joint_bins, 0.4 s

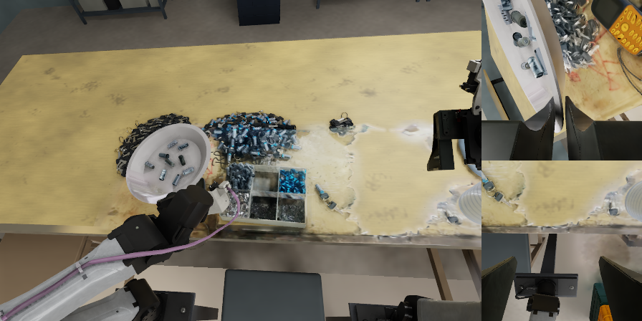R joints -10 86 110 -88 -5 -11, 274 -353 303, 43 1 -90, 2 -100 1, 87. L joints -44 59 43 -37 -43 36, 251 249 172, 78 18 -59, -52 -32 -79, 9. Camera -1 -2 772, 51 12 -85, 6 -99 -10

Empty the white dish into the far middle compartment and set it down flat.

128 128 128 128 128 128 255 101 142 144 123 129 113 0
